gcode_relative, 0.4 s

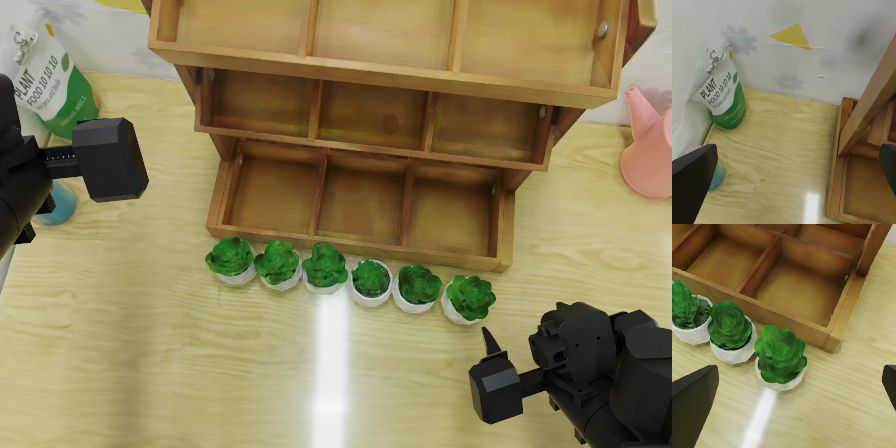R 218 -181 175, 68 24 -69, 35 -94 2, 86. L 340 286 341, 77 12 -62, 16 -99 0, 86. Camera 123 23 764, 32 1 -95, 4 -100 0

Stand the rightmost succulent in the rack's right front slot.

T1 G91 G1 X-6.5 Y3.3 Z-3.7 A-0.3 B0.4 C1.4 S85.8
T2 G91 G1 X-0.4 Y6.1 Z5.1 A0.0 B-0.3 C1.3 S86.0
